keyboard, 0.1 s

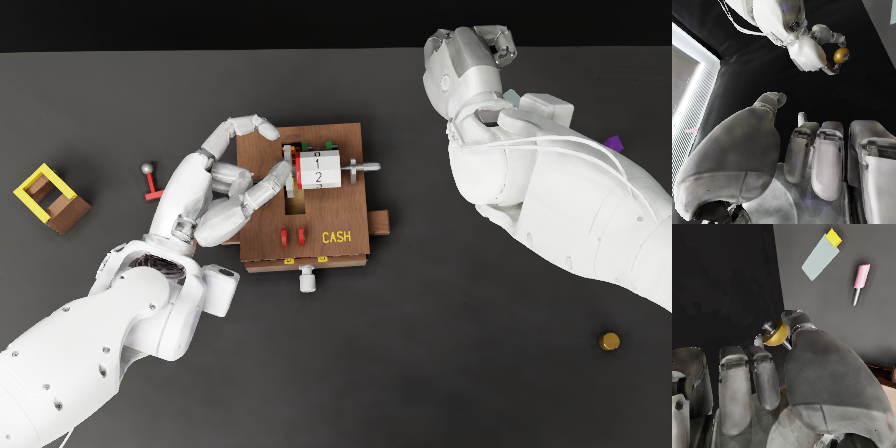R 170 870 413, 42 65 63, 58 34 -74, 44, tips -53 -66 197, -49 -120 197, -23 -75 100, -5 -78 94, 15 -85 83. L -62 774 258, 93 -7 35, -31 34 89, 34, tips -43 76 196, -42 120 197, -17 77 102, 2 78 96, 21 80 84. Camera 1026, 0 97 23, 100 0 0

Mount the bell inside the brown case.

R> x44 L> d1 r3 s1 i1 x2
